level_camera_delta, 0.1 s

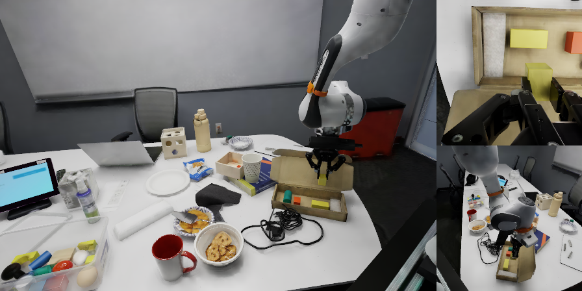R 358 486 720, -3 100 -6, -93 0 36, 25. Camera 615, -3 42 91, 100 8 0

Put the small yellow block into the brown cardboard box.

R509537502501501500476
